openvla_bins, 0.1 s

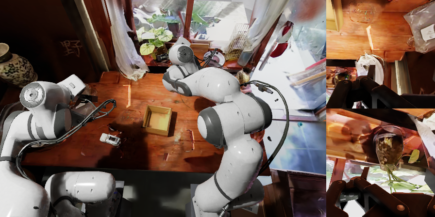R 34 -306 1157, -17 -24 96, -97 23 -11, 89. L -345 -41 883, 2 -2 100, -100 -4 2, 89. Camera 1156, 0 -48 -88

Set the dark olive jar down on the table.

123 120 141 129 127 127 255 128 128 128 128 128 128 255
